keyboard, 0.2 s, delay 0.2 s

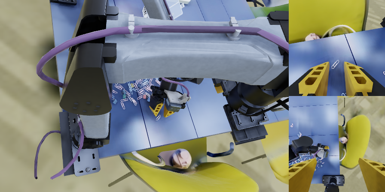R 338 322 166, 44 89 12, 23 2 -97, 93. L 306 596 251, 1 66 -75, -100 -2 -3, 30. Camera 626, 34 84 43, 93 -38 0

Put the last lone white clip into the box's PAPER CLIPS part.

L> f4 s1
